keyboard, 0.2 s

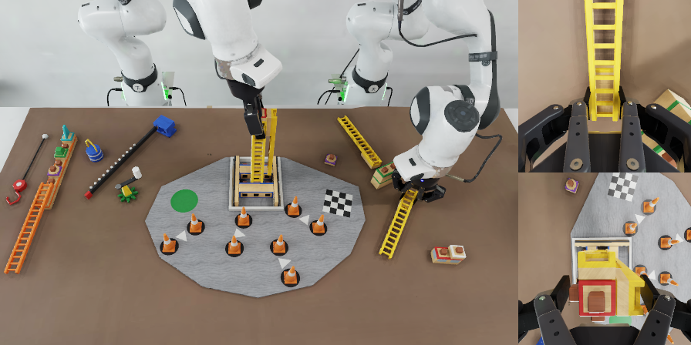R 23 629 599, 26 97 0, 1 0 -100, 80. L 444 858 550, 6 100 6, -86 2 50, 32. Camera 890, 3 81 59, 100 -3 0

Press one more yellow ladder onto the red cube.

L> a7 r25 w3 k2 e3 x32
